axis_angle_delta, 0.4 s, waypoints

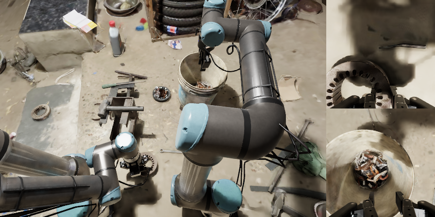R 566 -271 329, 0 1 -100, -100 0 0, 43. L 195 82 21, 0 0 -100, -18 98 0, 28. Camera -120 -47 1004, 56 -2 -83, -7 -100 -2

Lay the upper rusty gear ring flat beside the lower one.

right position: 0.0 0.0 0.0; gripper: 4.2
left position: 2.8 6.7 10.5; rotation: 0.00 0.02 1.00 6.4; gripper: 0.0
